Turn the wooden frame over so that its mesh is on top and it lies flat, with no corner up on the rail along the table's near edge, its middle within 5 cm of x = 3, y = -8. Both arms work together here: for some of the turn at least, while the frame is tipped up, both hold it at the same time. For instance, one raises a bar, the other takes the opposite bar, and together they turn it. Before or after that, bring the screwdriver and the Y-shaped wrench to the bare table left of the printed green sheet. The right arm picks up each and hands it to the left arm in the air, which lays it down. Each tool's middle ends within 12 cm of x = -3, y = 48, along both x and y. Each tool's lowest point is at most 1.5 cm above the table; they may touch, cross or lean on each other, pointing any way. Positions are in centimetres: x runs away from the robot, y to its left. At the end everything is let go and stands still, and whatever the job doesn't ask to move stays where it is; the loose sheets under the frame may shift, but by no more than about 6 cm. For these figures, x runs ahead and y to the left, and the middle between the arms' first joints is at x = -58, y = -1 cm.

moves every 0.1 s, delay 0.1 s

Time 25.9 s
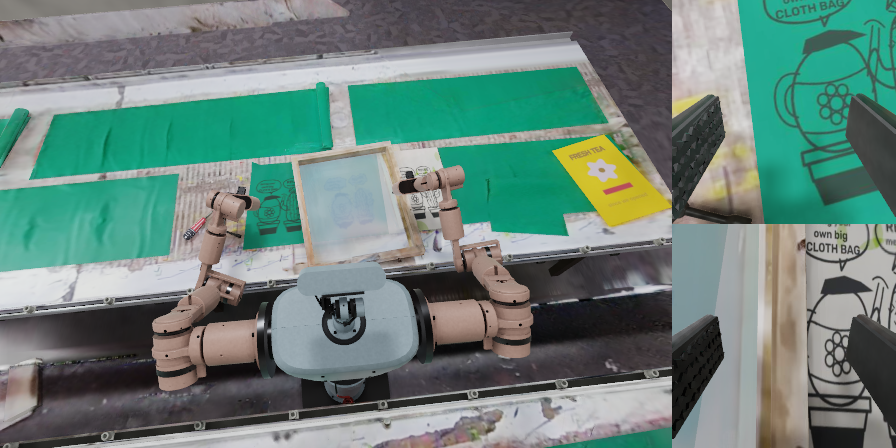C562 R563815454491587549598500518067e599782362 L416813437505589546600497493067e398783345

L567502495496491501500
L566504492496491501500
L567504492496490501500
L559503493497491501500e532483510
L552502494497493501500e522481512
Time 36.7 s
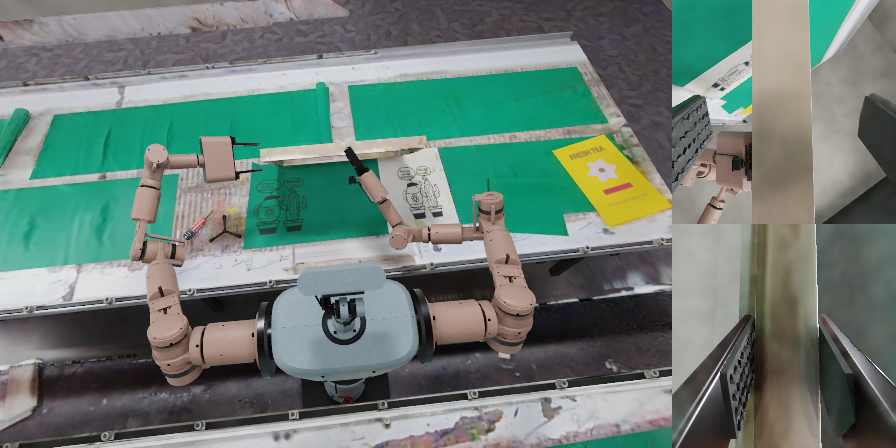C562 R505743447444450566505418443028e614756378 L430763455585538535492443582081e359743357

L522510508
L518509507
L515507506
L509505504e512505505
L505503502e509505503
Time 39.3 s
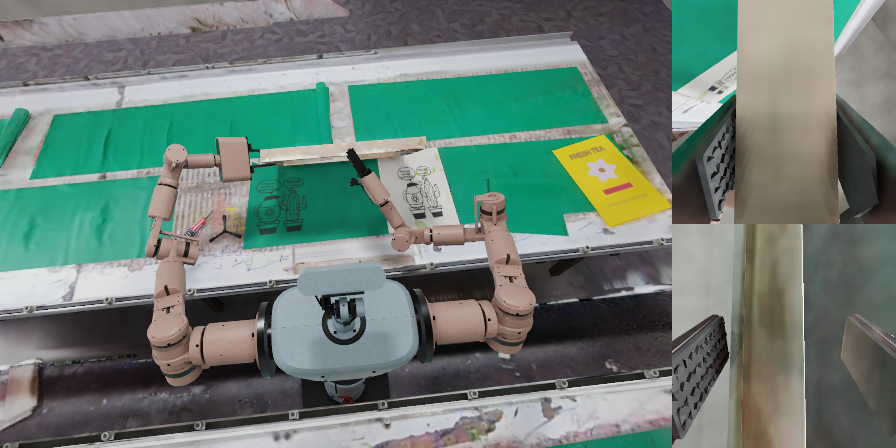C562 R509744443444449565506419442062e619756376 L440768458585539535493443582041e366745361

R546520488
R555519491
R562515499
R565511506
R565506511
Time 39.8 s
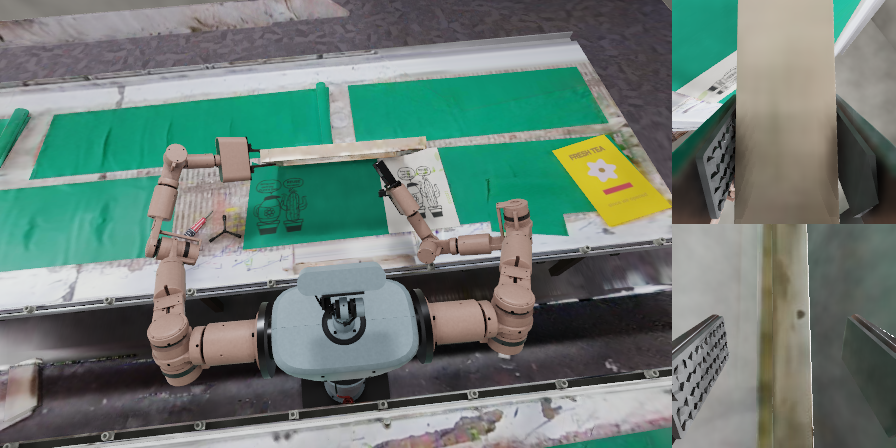C562 R537753440444450565507418443062e638753370 L440768458585539535493443582041e366745361

R565503513
R566501514
R566500515
R565500515 L501503496502500500490
R564500514 L501506492503500500490
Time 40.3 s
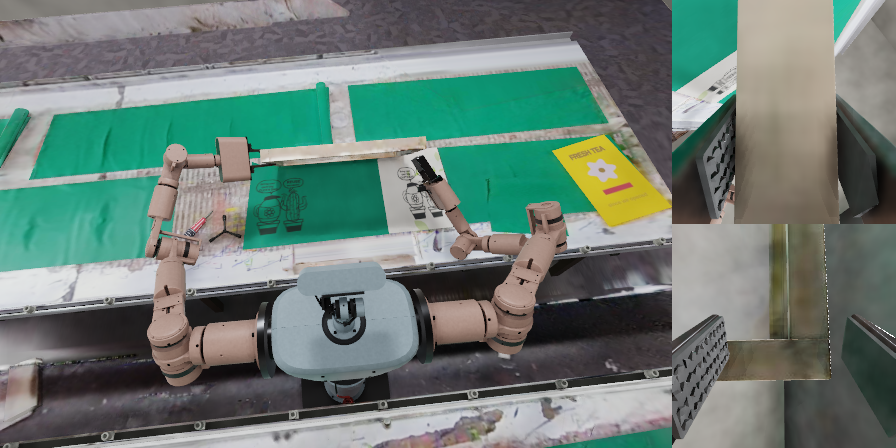C562 R571754446444450565507418443062e654745362 L440768458585539535493443582041e365749358

R557500512 L501514484507500501490
R550500511 L501519478510500501490e489542471
R534500508 L502528470513500501490e490552461
R522500505 L503533466515500501490
R511500502 L502540464517500502490
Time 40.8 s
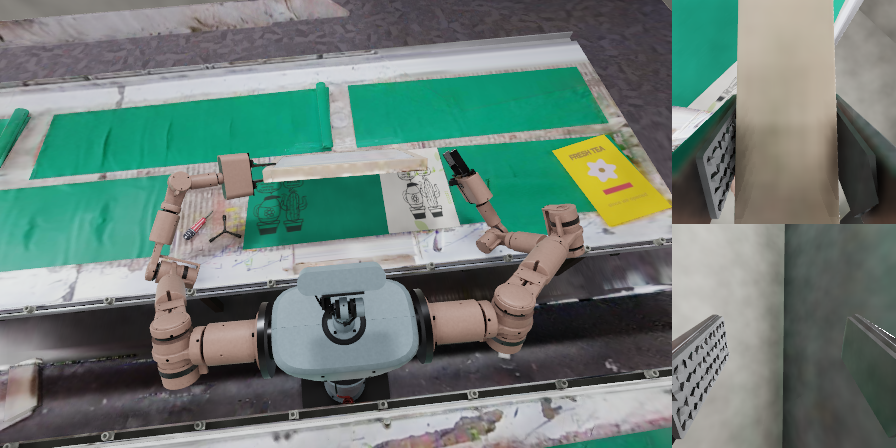C562 R593754451444450566506418442062e660741358 L441778445585532542495426567041e361767343

R502501500 L503542465517499502490
L503545467516499501490
L503545470516500501490e521543452
L504541474515500502490e526537459
L504538477515499502490
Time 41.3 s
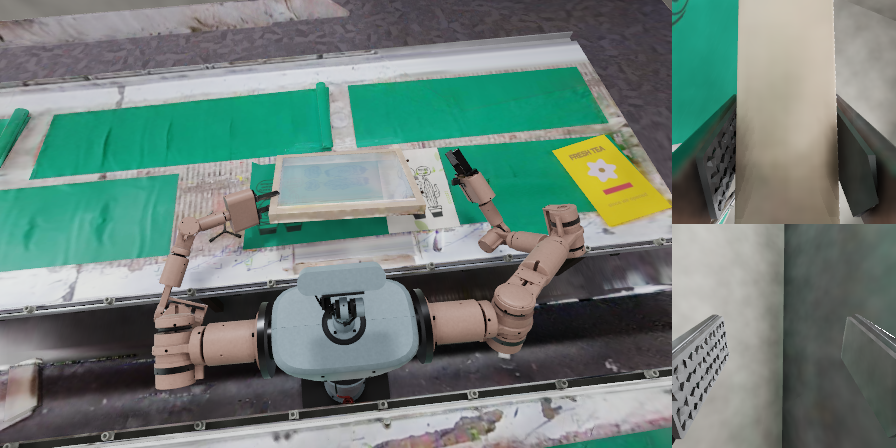C562 R594754451444450566505419442062e660741358 L442799430584520551499407537041e365788320

L504532482514500503490
L504527485512500503490
L504519489510500503490
L504514492508500503490
L503509494507501504490
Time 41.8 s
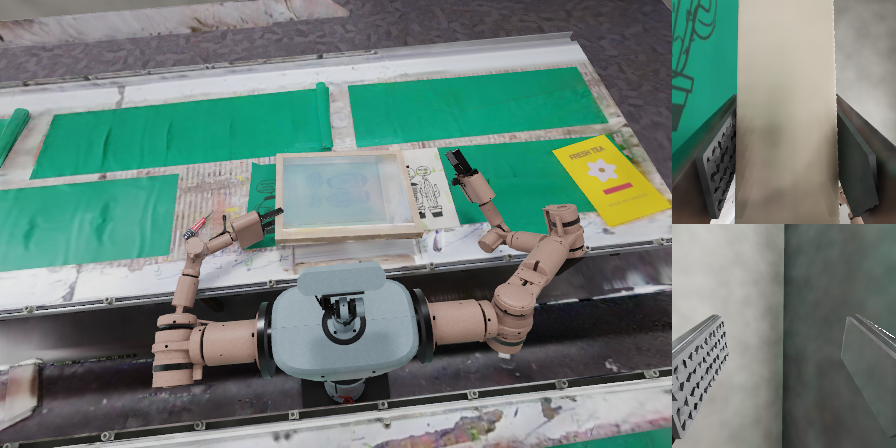C562 R594754451444450566505419442062e660741358 L444811423583513554507401512041e373797308

L502506496506500503490
L501503498505500503490
L501502498503501502490
L500501499502500502490
L500501500502500501490
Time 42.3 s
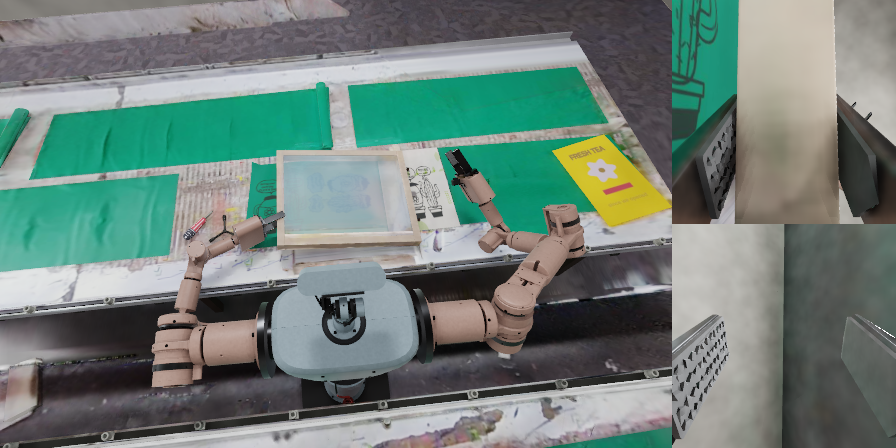C562 R594754451444450566505419442062e660741358 L445812422583512554512401504041e375799307

Le505502500
L500500500
hold
hold
hold
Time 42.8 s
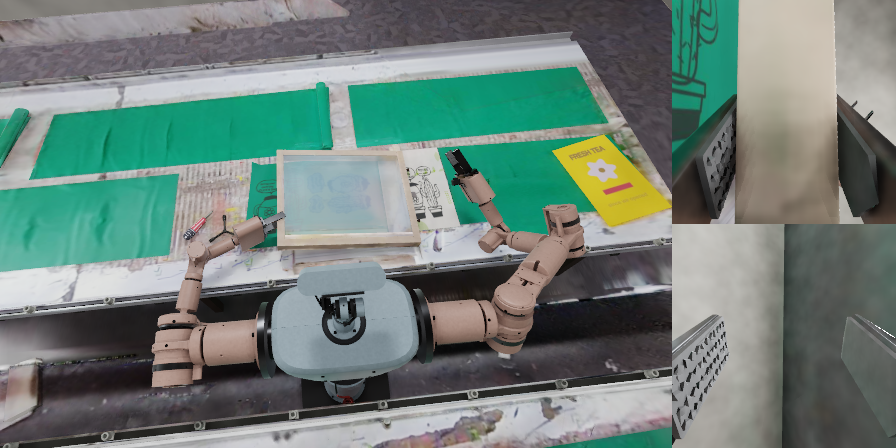C562 R594754451444450566505419442062e660741358 L445813421583512554512401503041e376799306

hold
L500499500500500503514
L501499500500500504512
L502502500500500509521
L503503500500500512511
L504505500501501516515
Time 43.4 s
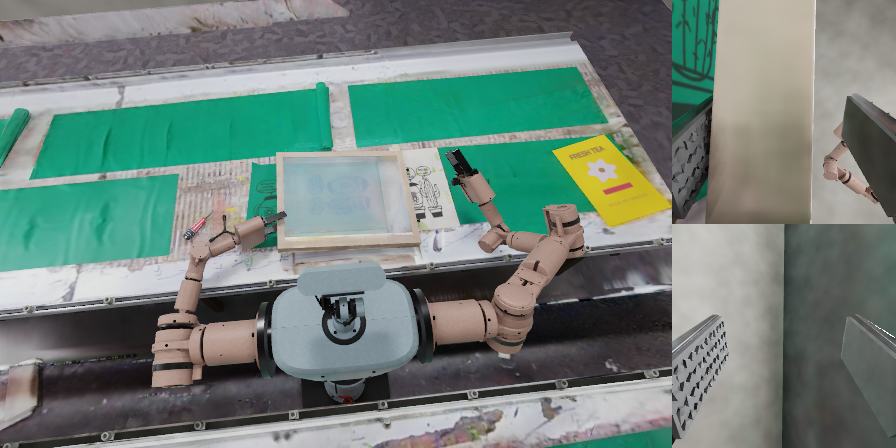C562 R594754451444450566505419442062e660741358 L445815421581523554524403506066e374798307

L504509500500501519512
L504512500500501520506
L504513500500501519500e508501509
L502512499501501516500e512503507
L501511500501501513500
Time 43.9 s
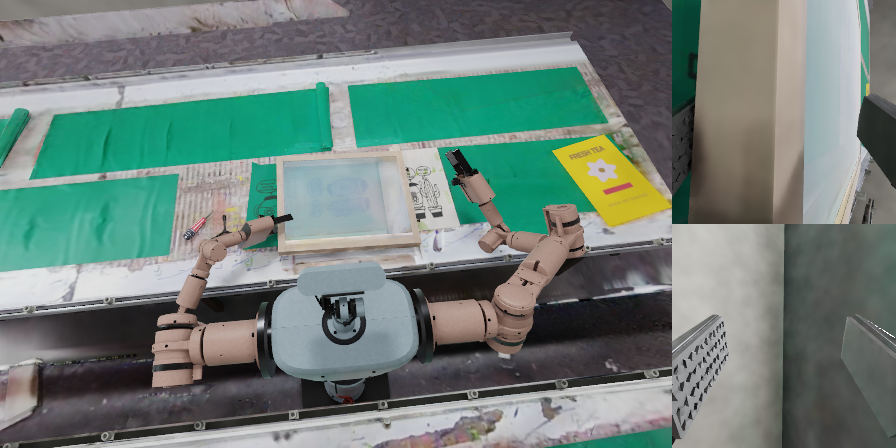C562 R594754451444450566505419442062e660741358 L447822420569549552554416508080e372797310

L499509498500501509500
L497507498501500505500
L495504496
L494502495
L491501493
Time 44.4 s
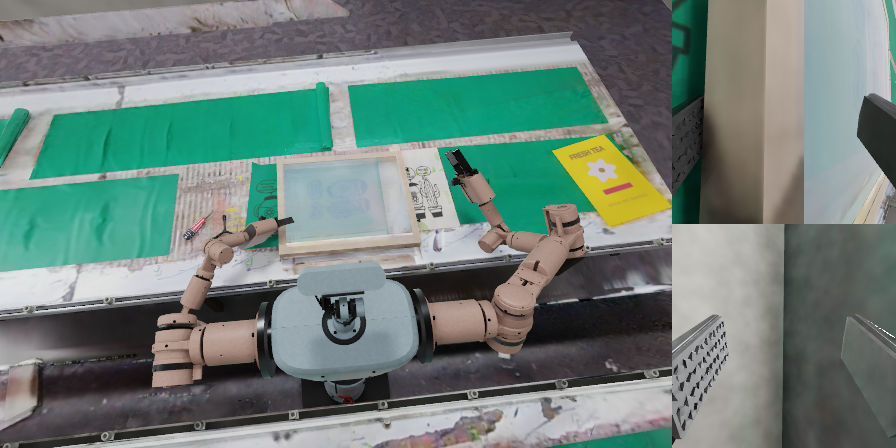C562 R594754451444450566505419442062e660741358 L445825419565555553560420508080e373797310

L488501491
L484493496
L480486502
L479477513
L479470522
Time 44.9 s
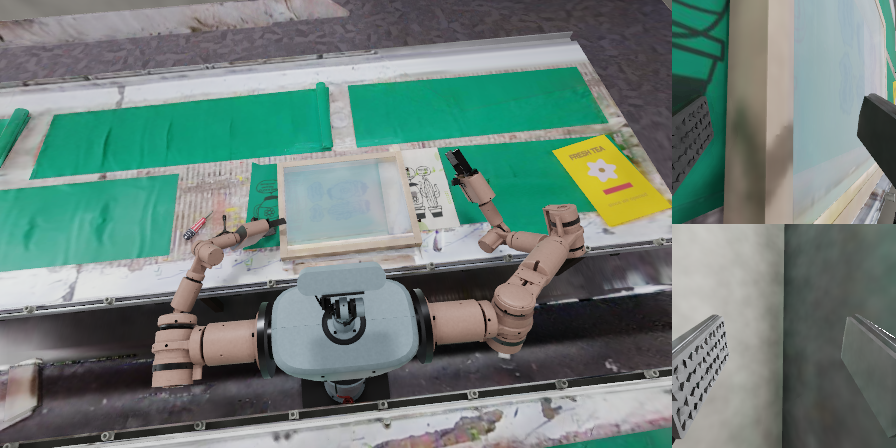C562 R594754451444450566505419442062e660741358 L437820419566554552560420508080e367794310

L483473521
L487480516
L493489508
L498497502e504501504
Le505502502
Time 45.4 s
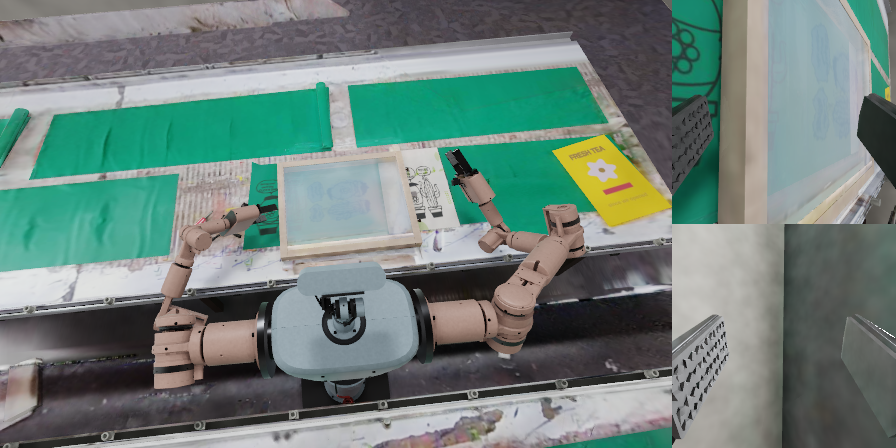C562 R594754451444450566505419442062e660741358 L432810426565554553560420508080e363789317

hold
hold
hold
hold
hold
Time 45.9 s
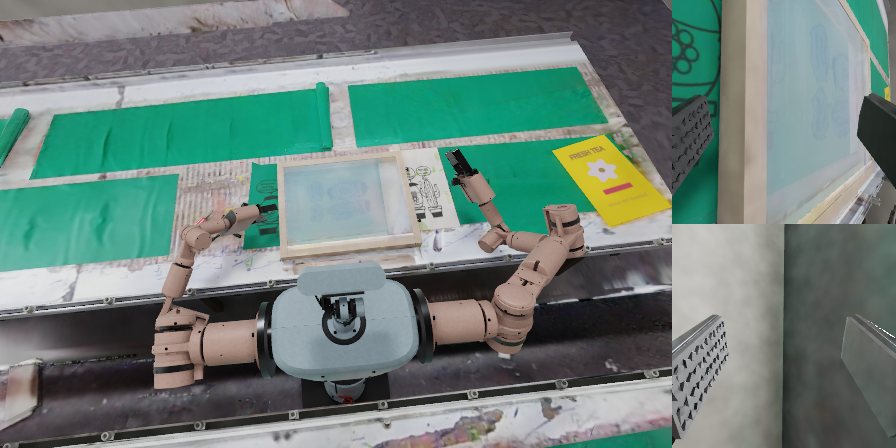C562 R594754451444450566505419442062e660741358 L432810426565554553560420507080e364790317

hold
hold
hold
hold
hold
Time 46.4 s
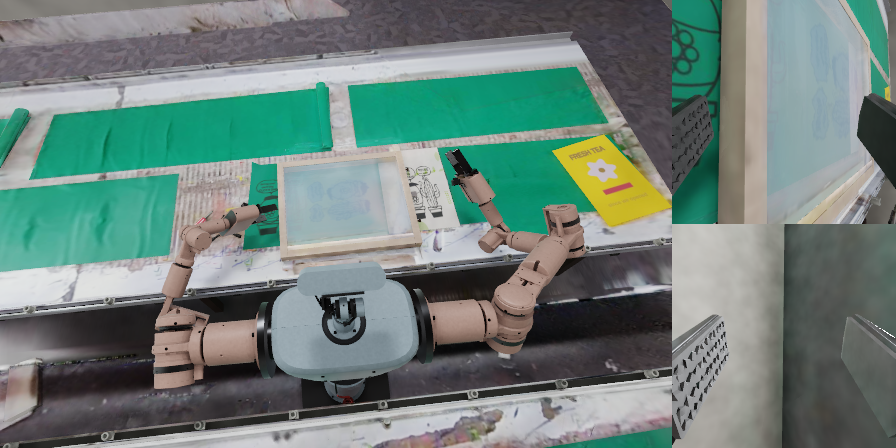C562 R594754451444450566505419442062e660741358 L432810426565554553560420507080e364790317

hold
hold
hold
hold
hold
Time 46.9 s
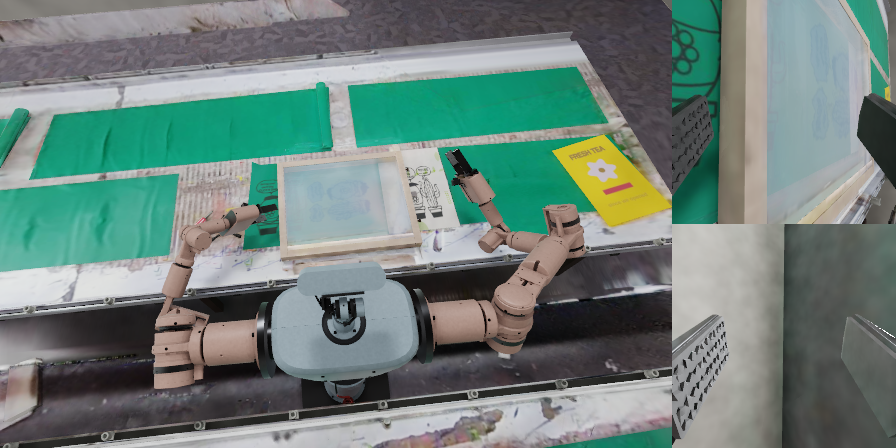C562 R594754451444450566505419442062e660741358 L432810426565554553560420507080e364790317

done
